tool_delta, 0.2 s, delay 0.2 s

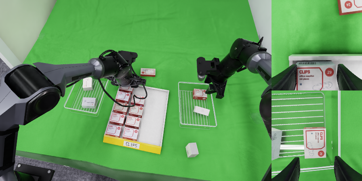R 283 611 390, -16 99 6, 11 -5 99, 44. L -35 645 427, 10 94 32, 98 -3 -21, 50. Camera 689, 0 85 52, 100 0 0

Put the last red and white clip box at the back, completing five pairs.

R498498504503501500499 L500500500500500500490
